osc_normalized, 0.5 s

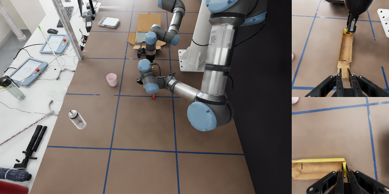R 372 121 26, -1 -5 -100, -12 -99 5, 10. L 396 323 56, -4 -33 -94, -100 -3 5, 23. Camera 372 1111 1020, 2 -57 -82, -100 -3 -1

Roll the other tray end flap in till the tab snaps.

[0.000, 0.000, 0.000, 0.000, 0.000, 0.000, 1.00, 0.014, 0.113, -0.019, 0.084, 0.216, 0.724, 0.47]
